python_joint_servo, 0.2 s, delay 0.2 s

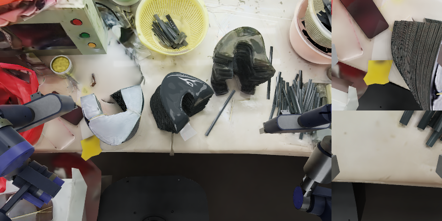R joints 118 -68 -69 -104 14 138 -4, 416 -478 88, -1 -1 -100, 1 -100 1, 90. L joints 37 97 -65 -107 -8 146 -69, 465 257 245, 28 7 -96, 39 -92 5, 89. Camera 308 -52 845, 25 -2 -97, -3 -100 2
right.servo_j([2.057, -1.183, -1.198, -1.821, 0.243, 2.417, -0.071])
right.gripper.move(0.090)
left.servo_j([0.638, 1.695, -1.129, -1.861, -0.137, 2.555, -1.207])
left.gripper.move(0.089)

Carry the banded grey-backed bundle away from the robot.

right.gripper.move(0.089)
left.servo_j([0.614, 1.730, -1.108, -1.794, -0.130, 2.533, -1.230])
left.gripper.move(0.090)
